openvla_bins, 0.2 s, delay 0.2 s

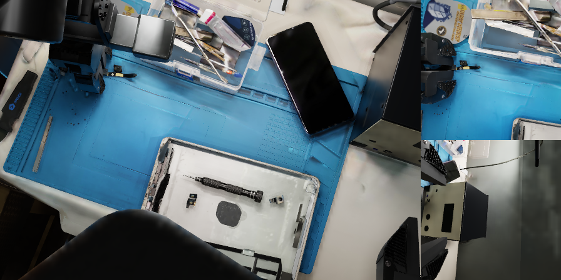R 265 84 622, 16 -88 44, 99 16 -5, 82. L -166 -105 858, 0 19 98, -18 97 -18, 9. Camera 838, 0 -18 -98

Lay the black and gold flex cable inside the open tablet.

128 128 128 128 128 128 255 141 144 111 127 127 131 17
